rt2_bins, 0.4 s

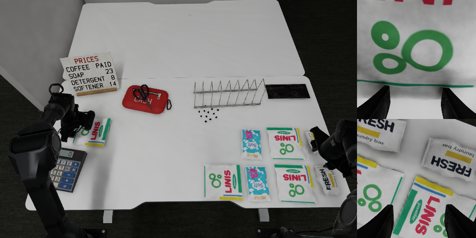R 258 -471 143, 7 -21 -98, -94 -33 0, 51. L 428 456 15, 0 26 -97, -100 7 1, 52. Camera 14 -7 861, 48 2 -88, 0 -100 -2

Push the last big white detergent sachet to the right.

0 128 128 128 128 128 128 122 126 90 128 128 128 120 123
